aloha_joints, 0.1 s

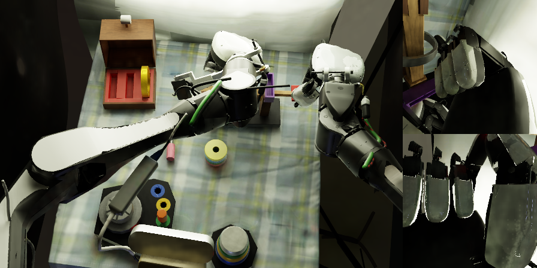R joints -14 -63 70 102 40 -135, 559 -199 104, 34 66 -67, -89 45 0, 0, tips 43 84 63, 45 58 67, 27 75 4, 41 71 -10, 53 70 -27. L joints 9 -114 104 63 57 -5, 553 -65 83, -7 -11 -99, 100 5 -8, 62, tips 16 -116 84, 16 -27 86, 19 -74 17, 37 -73 8, 51 -74 -6. Camera 11 -50 1016, 43 4 -90, 8 -100 0
[0.158, -1.997, 1.813, 1.098, 0.988, -0.080, 0.66, 0.016, -0.116, 0.084, 0.016, -0.027, 0.086, 0.019, -0.074, 0.017, 0.037, -0.073, 0.008, 0.051, -0.074, -0.006, -0.252, -1.098, 1.223, 1.777, 0.696, -2.354, 0.00, 0.043, 0.084, 0.063, 0.045, 0.058, 0.067, 0.027, 0.075, 0.004, 0.041, 0.071, -0.010, 0.053, 0.070, -0.027]

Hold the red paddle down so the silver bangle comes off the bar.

[0.134, -1.989, 1.800, 1.082, 1.008, -0.063, 0.54, 0.016, -0.116, 0.084, 0.016, -0.027, 0.086, 0.019, -0.074, 0.017, 0.037, -0.073, 0.008, 0.051, -0.074, -0.006, -0.270, -1.110, 1.233, 1.769, 0.694, -2.344, 0.00, 0.043, 0.084, 0.063, 0.045, 0.059, 0.067, 0.027, 0.075, 0.004, 0.041, 0.071, -0.010, 0.053, 0.070, -0.027]
